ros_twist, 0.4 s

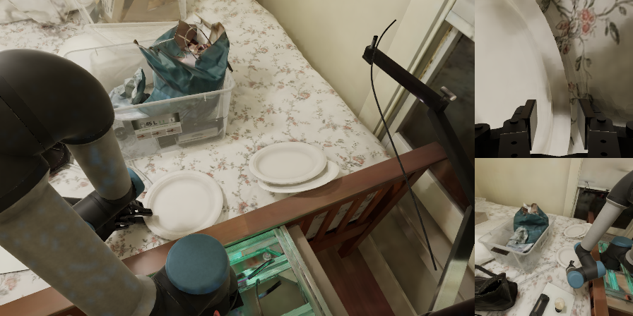R 282 114 37, 4 -69 -72, -6 72 -69, 31. Camera -200 -1 881, 55 -22 -80, -37 -93 0

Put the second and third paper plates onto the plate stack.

twist: {linear: {x: 0.000, y: 0.024, z: 0.044}, angular: {x: 0.00, y: 0.00, z: 0.00}}
gripper: {position: 0.031}
